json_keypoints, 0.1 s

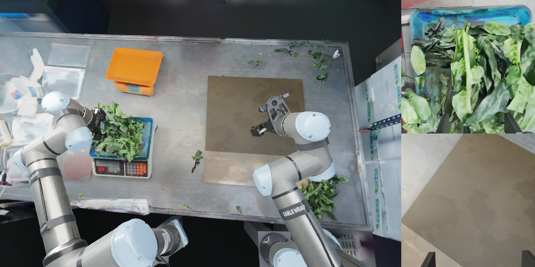R 549 -199 336, 32 19 -93, 50 -86 0, 87. L 546 495 264, 0 0 -100, 100 -9 0, 60. Camera 298 6 1137, 25 6 -97, 1 -100 -5
{"right": {"points": [510.6, -221.7, 447.1, 521.9, -152.8, 336.0, 575.7, -244.8, 335.5]}, "left": {"points": [546.1, 494.9, 383.8, 585.9, 491.0, 263.8, 506.2, 498.0, 263.8]}}

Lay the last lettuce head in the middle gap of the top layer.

{"right": {"points": [510.6, -221.7, 447.1, 521.8, -152.5, 336.0, 575.9, -245.0, 335.5]}, "left": {"points": [545.8, 493.7, 410.8, 586.0, 490.0, 290.9, 506.1, 497.0, 290.7]}}
